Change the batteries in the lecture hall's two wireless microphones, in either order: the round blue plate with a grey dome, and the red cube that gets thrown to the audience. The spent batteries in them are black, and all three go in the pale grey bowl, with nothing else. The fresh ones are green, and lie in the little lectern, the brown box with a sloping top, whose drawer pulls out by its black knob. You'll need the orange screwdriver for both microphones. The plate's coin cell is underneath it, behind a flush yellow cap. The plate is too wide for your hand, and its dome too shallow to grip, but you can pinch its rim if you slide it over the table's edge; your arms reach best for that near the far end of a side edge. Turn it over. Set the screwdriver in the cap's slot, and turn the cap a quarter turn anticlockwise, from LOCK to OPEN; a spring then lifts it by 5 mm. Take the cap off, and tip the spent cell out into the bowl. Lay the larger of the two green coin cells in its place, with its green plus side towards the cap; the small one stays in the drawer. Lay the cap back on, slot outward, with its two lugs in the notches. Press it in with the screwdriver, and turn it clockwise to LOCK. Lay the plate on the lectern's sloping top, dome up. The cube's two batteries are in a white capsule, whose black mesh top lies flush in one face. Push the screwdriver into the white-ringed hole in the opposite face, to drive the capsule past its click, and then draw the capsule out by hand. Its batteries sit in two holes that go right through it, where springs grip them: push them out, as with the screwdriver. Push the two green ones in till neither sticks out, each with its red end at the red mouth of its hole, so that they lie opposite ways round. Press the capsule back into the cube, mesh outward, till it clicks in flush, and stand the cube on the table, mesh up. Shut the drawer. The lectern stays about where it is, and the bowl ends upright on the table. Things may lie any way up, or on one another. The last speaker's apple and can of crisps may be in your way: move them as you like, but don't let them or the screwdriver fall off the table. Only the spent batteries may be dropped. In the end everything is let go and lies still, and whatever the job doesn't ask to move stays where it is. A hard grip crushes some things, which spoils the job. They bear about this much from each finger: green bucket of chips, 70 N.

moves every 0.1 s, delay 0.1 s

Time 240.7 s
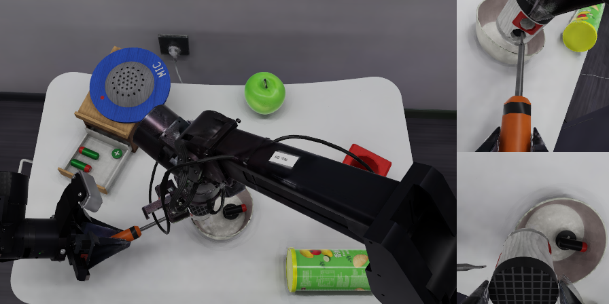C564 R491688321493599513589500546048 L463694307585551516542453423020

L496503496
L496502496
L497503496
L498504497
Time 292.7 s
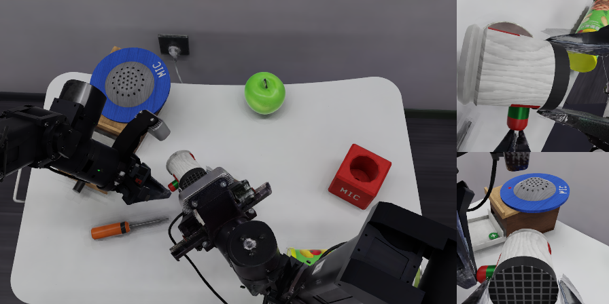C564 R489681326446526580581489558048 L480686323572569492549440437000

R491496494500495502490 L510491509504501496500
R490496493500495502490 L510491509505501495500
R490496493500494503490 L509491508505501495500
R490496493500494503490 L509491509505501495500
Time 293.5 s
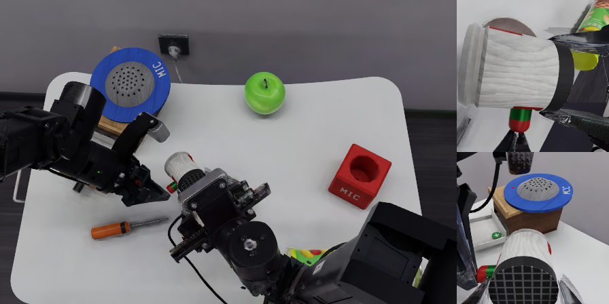C564 R488681325444526579579490560048 L479686322572569491550440438000

R498498499 L495492499506502495500
R503500502 L497492499505502495500
R505501504500503499490 L498493499504501496500
R507501506500504499490 L499494500503501496500
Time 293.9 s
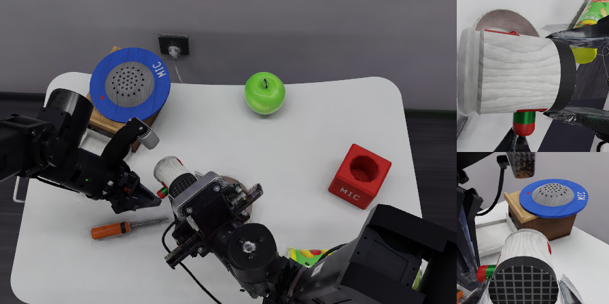C564 R485680323438524575576492565048 L476686319573568493549441435000

R508502506500505499490 L498495500502501497500
R508502506500505499490 L497496498502501498500
R507501506500504499490 L496497495
R505502504500503499490 L497497496
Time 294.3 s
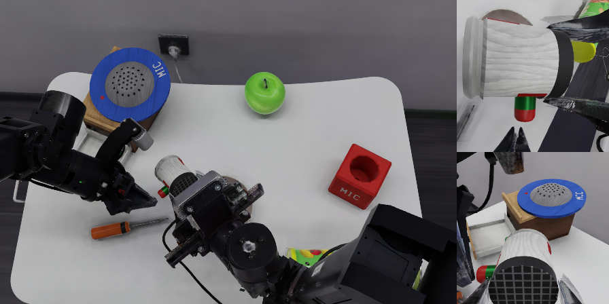C564 R486680324440525576577492563048 L475685319574567494548441435000

R503501502 L499497498
L501497499
L501497500
L501497500
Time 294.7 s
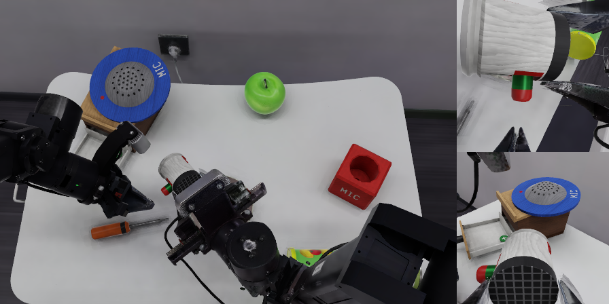C564 R487681325442525577578491562048 L474686318574567494548442435000

L501496500
L501497500
hold
hold
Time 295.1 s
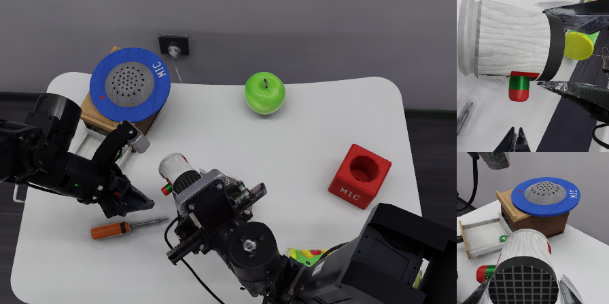C564 R487681325442525578578491561048 L474685318574567494547441434000

hold
L501499501
L502499502
L504497504
L505497505
L504499503499500499500
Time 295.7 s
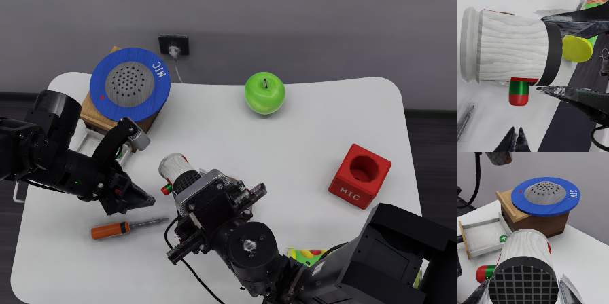C564 R487681325442525578578491561048 L475684319575566495546442433000

L504501503
L505500504
L505499504
L506500503
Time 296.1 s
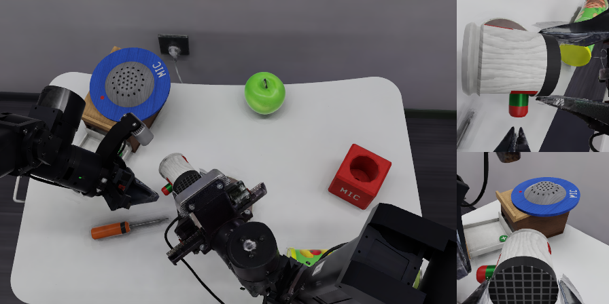C564 R487681325442525578578491561048 L476683321575565494546441433000

L507501504
L506501504
L505501505
R498500499 L506501506
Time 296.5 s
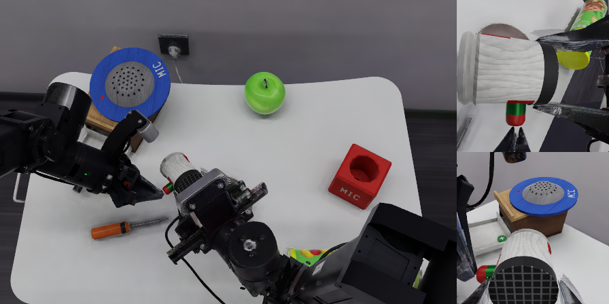C564 R488681325443525578579491561048 L478683322575565494546441434000

R497500498 L506500506
R496500497 L507500506
R495500496500497500490 L508500507
R494500496500497500490 L508499507
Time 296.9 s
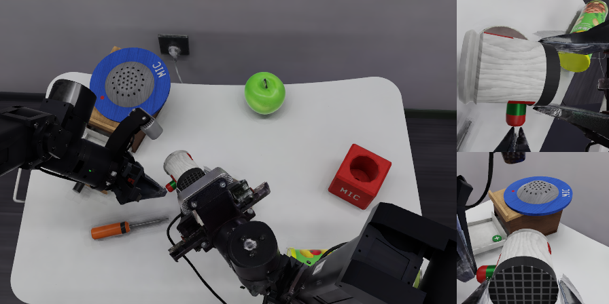C564 R489681326445525580581490558048 L479683323575566493547440435000

R493499495500496501490 L509498508
R493499496500496501490 L510497509
L507498507
R502500502 L506499506
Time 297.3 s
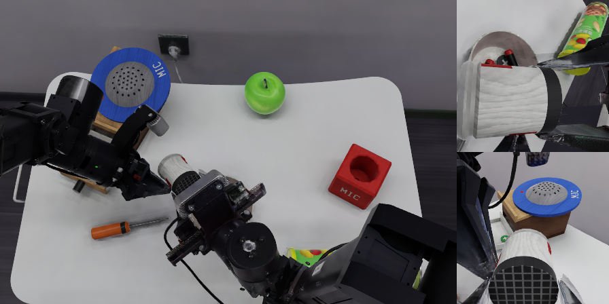C564 R487681324442525577578491562048 L481683324575566493547440435000

L507499507
L507498506
L505498505
L505498505
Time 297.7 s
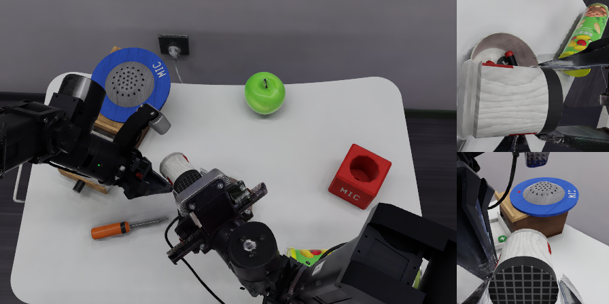C564 R487681325442525578579491561048 L481683324575566493547440435000

L505498505
L505498505
L504498504
R498500498 L503498503
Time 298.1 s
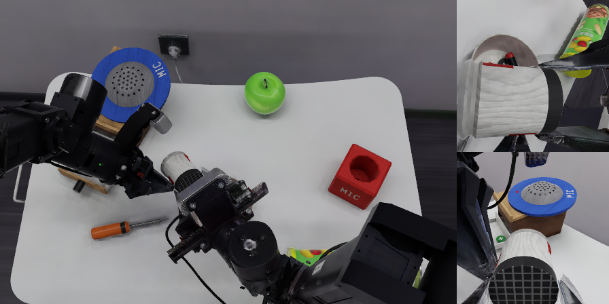C564 R488680325443525579579491560048 L482683325575566493547440435000

R498500498 L502498503
R497500497 L502498502
R497500497 L501499502
R497501497 L501499502
R497500497 L497499498
R497500497 L493500495
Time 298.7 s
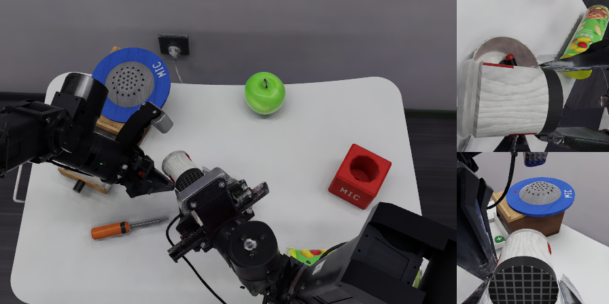C564 R488680326444525579580491560048 L482683325575566493547441434000

R497501497 L488501491
L485501490
R502500502 L486501491
R505500504500503499490 L487502491
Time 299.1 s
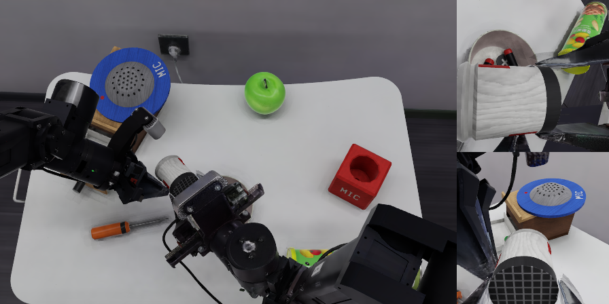C564 R486680324440524576577492564048 L479683323576565494545441433000

R507502505500504499490 L487504490
R508502506500505499490 L489504490497499502500
R508500506500505499490 L489505490497500502500
R506500505500504499490 L489505489496500502500
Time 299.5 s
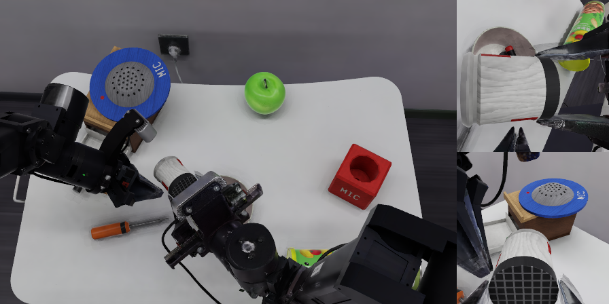C564 R486680324440525576577492563048 L477683322577564495545442432000

R504500503 L488505487496500503500
R502499501 L489505487496499503500
L491505490496499503500
L493505492496500502500
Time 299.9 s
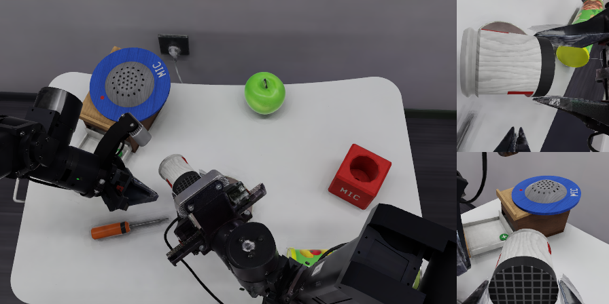C564 R487681325442526577578491561048 L475683320577564495545442432000

L493505493496500502500
L494505492496499503500
L494505492496499503500
L495504494497499502500
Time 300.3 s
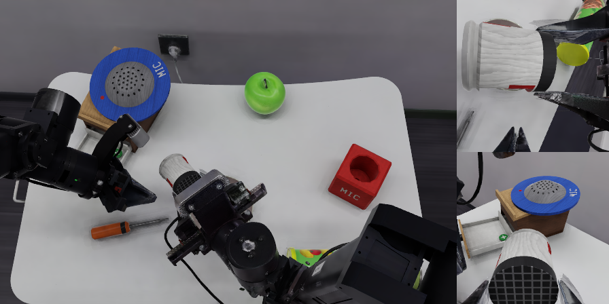C564 R487681325442525578579491561048 L475683320576564495545441433000

L496503497
L497502499
L499501499
hold
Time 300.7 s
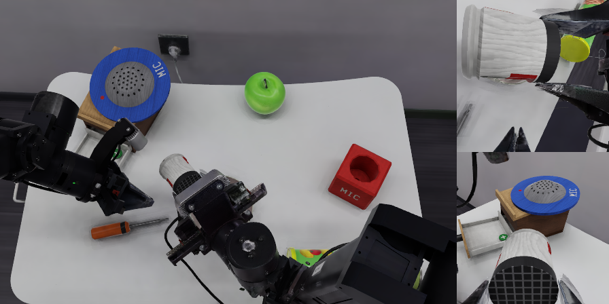C564 R487681325442525578579491561048 L474684319576565494546440434000

hold
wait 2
R505499502498501500490 L495503502502498502514
R510499503495503500490 L490506504504496503507
R520501505489507499490 L481512508508491506507
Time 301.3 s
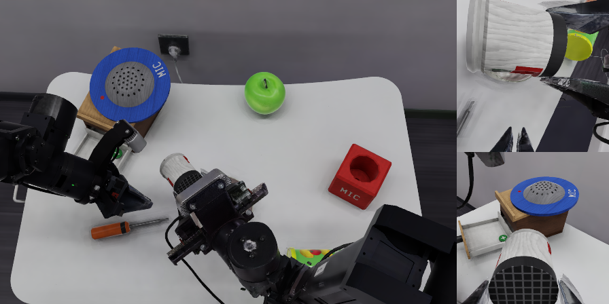C564 R488680325443526578579493561048 L473685318575566496548442434006

R528504506484511498490 L474517511511488508500
R533506507482513498490 L470519514513486509512
R534508506481513498490 L470518516513486509509
R534507506481513498490 L470517516514486510513
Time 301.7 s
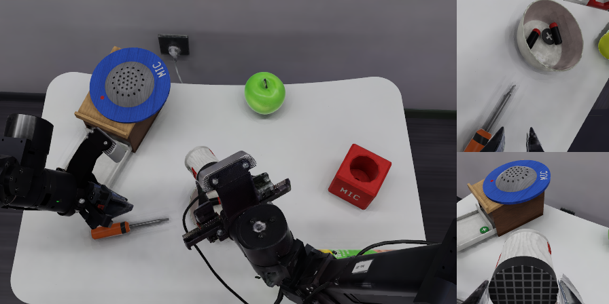C564 R498678328453539579587502550048 L463691320566573515563456436017

R533506506481513498490 L470517516514486510510
R533506505480512498490 L469517517514485509511
R533506504480512498490 L469517517514485509507
R534506503480512498490 L469516517515485509505
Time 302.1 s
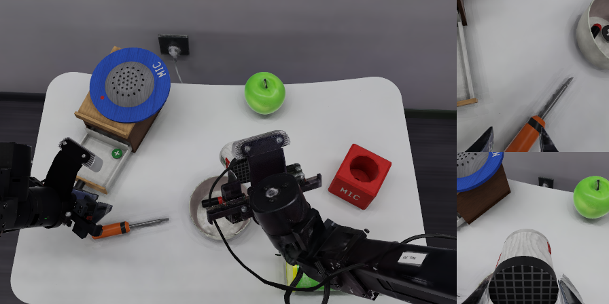C564 R510678331467557576594511532048 L451699324552577537578475443032

R534506503480512498490 L469515517515486509500
R534505502480512498490 L470515518514486509500
R533504502480512498490 L472515519514487509500
R533504501480512498490 L484514521510491506500
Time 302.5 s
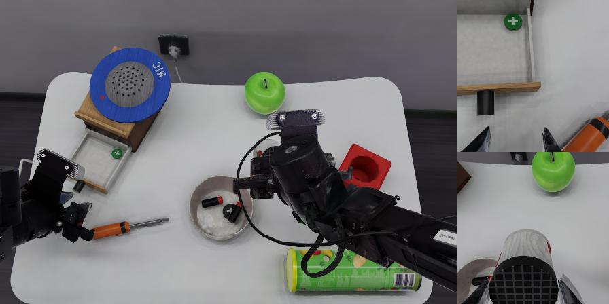C564 R522677334480573565598516513048 L440707328534575556589494454035

R533504501480512498490 L495512524507494503500
R534505500479512498490 L503507524505497501500
R534505499479511498490 L506503521503498500500
R534505498479511498490 L508500522
